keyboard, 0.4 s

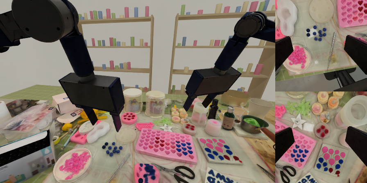R 244 250 441, -9 93 36, 97 -1 26, 86. L -107 248 323, 9 97 24, 94 0 -35, 86. Base. Head 0 23. Camera 403, 0 39 92, 100 1 0

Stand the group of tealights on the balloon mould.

B 12 3 0.3
